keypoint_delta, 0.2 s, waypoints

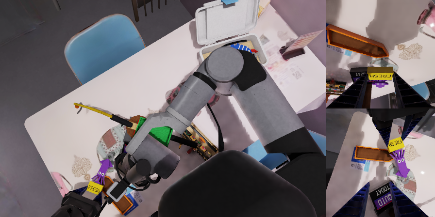R -127 857 -23, -38 89 -27, -76 -13 64, 44. L -244 910 -78, 13 93 36, -94 0 34, 50. Camera 1014, 0 97 24, 100 0 0

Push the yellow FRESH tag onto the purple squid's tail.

R511475519500494463449474524 L451527510492497495472496531
